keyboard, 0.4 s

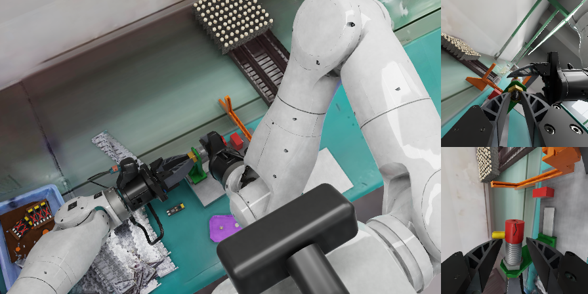R -32 919 343, -40 66 64, 34 76 -56, 44. L -70 917 318, 83 -1 55, 42 -64 -64, 25. Camera 1071, 0 93 36, 100 0 0

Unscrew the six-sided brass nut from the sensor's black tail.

R> d2 r2 s2 k12 q1 l8 L> d1 x6
